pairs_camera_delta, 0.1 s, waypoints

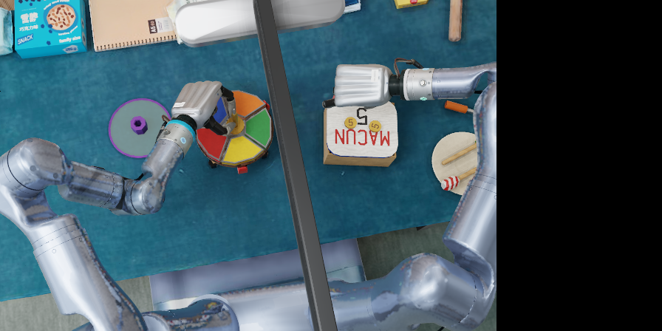R 208 -127 1137, 0 29 96, -100 0 0, 65, tips -12 90 133, -22 141 148, -29 85 92, -45 83 82, -60 78 70. L -30 -92 1120, 70 30 65, 13 -95 29, 12, tips -3 96 108, 16 108 140, 19 66 66, 34 65 59, 50 71 53. Camera 1221, 0 -29 -96

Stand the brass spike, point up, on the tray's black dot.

R: position x=+1 y=+0 z=+0 rotation rx=+0.3 ry=-0.7 rz=+0.0 grip=+6 thumb thumb_x=+0 thumb_y=+1 thumb_z=-1 index index_x=+0 index_y=-1 index_z=+0 | L: position x=-1 y=-2 z=+9 rotation rx=+0.7 ry=-0.3 rz=-0.6 grip=-12 thumb thumb_x=+0 thumb_y=+0 thumb_z=+0 index index_x=+0 index_y=+0 index_z=+0
